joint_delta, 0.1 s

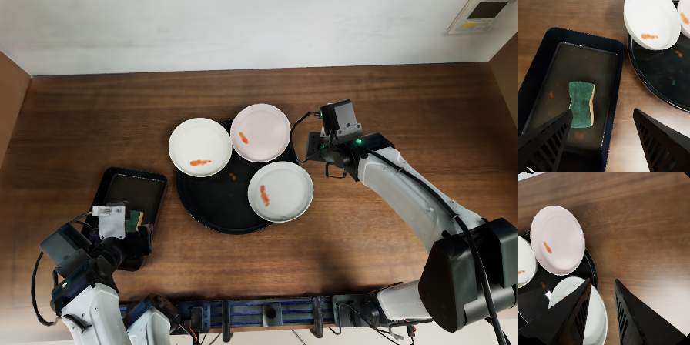R joints 16 96 66 -30 3 22, 400 -135 120, 49 9 -87, -8 -99 -15, 34. L joints 42 50 26 -37 26 34, 205 329 96, 61 -4 -79, 1 -100 6, 80. Camera 69 27 791, 37 -1 -93, -4 -100 0

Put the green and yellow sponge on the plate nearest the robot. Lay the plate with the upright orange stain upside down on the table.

R503592627435456543499 L512553550480467547495
